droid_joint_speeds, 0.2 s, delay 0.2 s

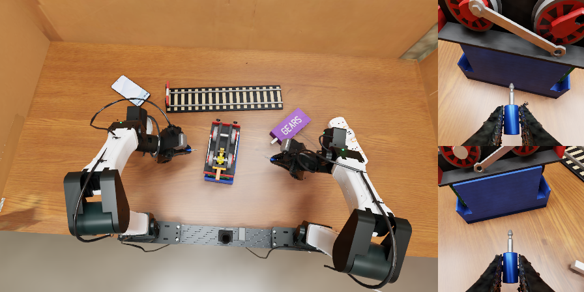R joints -8 81 42 -45 -55 -77, 244 -152 118, 18 79 -58, 95 -29 -9, 11. L joints 7 93 52 -50 54 89, 266 145 113, 7 -80 -59, -99 -12 4, 12. Camera 28 31 901, 31 1 -95, 5 -100 1

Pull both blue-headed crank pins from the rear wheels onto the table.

[-0.50, 0.19, -0.13, 0.12, 0.02, -0.39, 1.00, 0.04, -0.11, -0.46, 0.97, -0.09, -0.57, 1.00]
